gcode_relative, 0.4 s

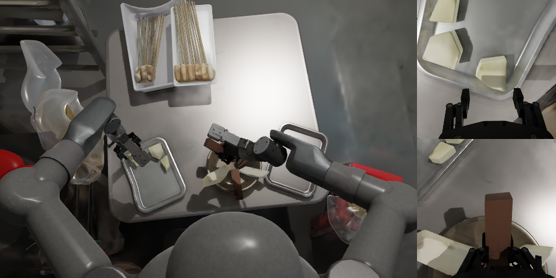R 429 5 105, 25 54 -80, 91 -42 1, 20. L 440 318 75, -10 -10 -99, -72 69 0, 55. Camera 78 29 1347, 30 1 -95, 0 -100 -1

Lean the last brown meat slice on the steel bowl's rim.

T1 G91 G1 X1.6 Y6.6 Z-4.7 A1.0 B-0.3 C-3.1 S13.5
T2 G91 G1 X0.0 Y0.0 Z0.0 A0.0 B0.0 C0.0 S55.6
